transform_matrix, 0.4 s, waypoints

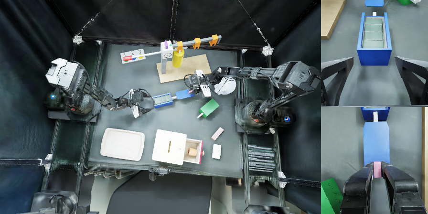R 104 -121 66, -18 54 -82, 95 32 0, 12. L 31 97 44, 27 -82 -50, -95 -31 0, 64. Camera -275 21 1054, 27 2 -96, 7 -100 0
right matrix: -0.260 0.948 -0.185 0.104 0.776 0.319 0.544 -0.121 0.574 -0.002 -0.819 0.066; gripper: 0.012
left matrix: 0.155 -0.950 0.272 0.031 -0.473 -0.313 -0.824 0.097 0.867 0.000 -0.498 0.044; gripper: 0.064

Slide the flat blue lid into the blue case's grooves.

right matrix: -0.263 0.947 -0.186 0.098 0.773 0.322 0.547 -0.104 0.577 0.000 -0.816 0.066; gripper: 0.000
left matrix: 0.161 -0.948 0.274 0.032 -0.472 -0.317 -0.822 0.096 0.867 0.003 -0.499 0.043; gripper: 0.065
